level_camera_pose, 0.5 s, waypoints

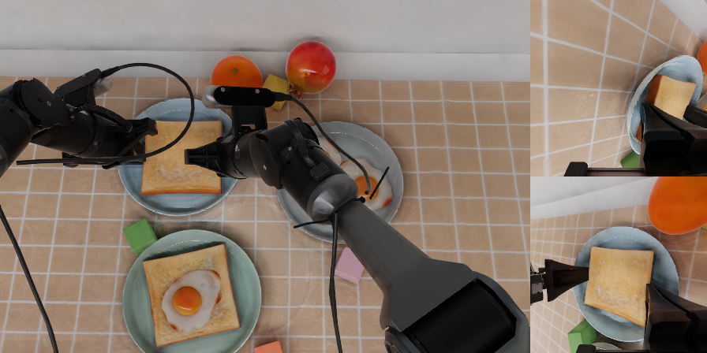R -64 739 295, -37 87 32, 93 34 16, 0. L -186 739 301, 40 90 14, 89 -42 17, 0. Camera 757, -1 94 34, 100 1 0
R484685324463587532593534516000 L454685325540590514589458517000

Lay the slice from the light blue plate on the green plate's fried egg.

R479671321461586532592535519000 L458673324542590513588456517000
